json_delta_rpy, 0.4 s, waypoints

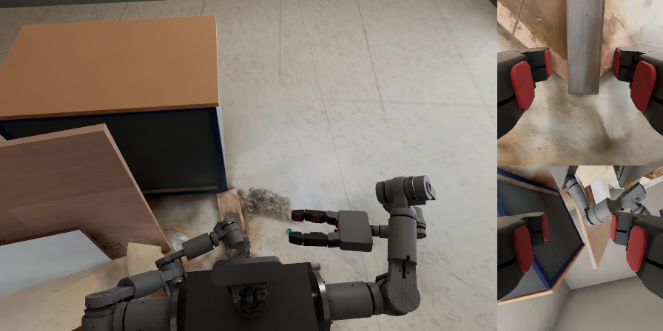R 312 -201 485, 20 96 -17, -86 26 43, 106. L 367 49 35, 5 -4 -100, -64 -77 0, 106. Camera -98 4 1619, 53 -3 -85, -7 -100 -1

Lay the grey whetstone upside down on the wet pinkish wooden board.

{"right": {"position": {"x": -0.2, "y": 0.3, "z": 0.0}}, "left": {"position": {"x": -0.3, "y": -0.5, "z": -2.0}, "rotation": {"roll": 0.0, "pitch": -0.1, "yaw": 0.0}, "grip": 0.55}}
